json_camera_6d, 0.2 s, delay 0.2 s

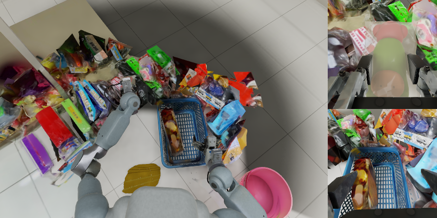R 208 130 1172, -9 -55 83, 100 -8 6, 101. L -215 -143 1348, -18 -37 91, 97 -22 10, 43. Camera 1519, 1 -38 -92
{"right": {"position": [0.208, 0.130, 1.172], "rotation": [-0.031, -0.834, -0.550, 0.995, -0.078, 0.063], "gripper": 0.101}, "left": {"position": [-0.215, -0.143, 1.348], "rotation": [-0.160, -0.903, -0.400, 0.971, -0.216, 0.099], "gripper": 0.043}}

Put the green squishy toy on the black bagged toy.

{"right": {"position": [0.208, 0.130, 1.172], "rotation": [-0.031, -0.834, -0.550, 0.995, -0.078, 0.063], "gripper": 0.101}, "left": {"position": [-0.187, -0.219, 1.426], "rotation": [-0.165, -0.901, -0.401, 0.967, -0.228, 0.115], "gripper": 0.000}}
